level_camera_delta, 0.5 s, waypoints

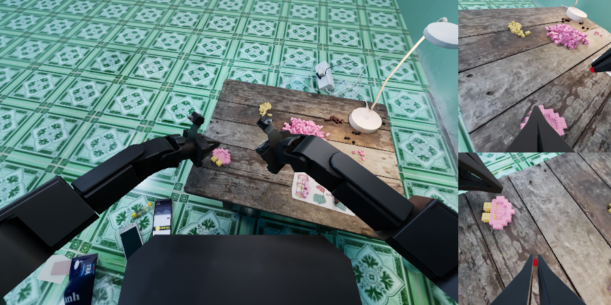R 86 502 295, -49 73 48, 69 -1 72, 5. L -40 521 328, 76 48 44, 59 -22 -78, 0. Base. Camera 570, 0 87 50, 100 0 0

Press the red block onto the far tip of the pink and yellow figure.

R500500499500500500496 L497508497499500501500 B500500500
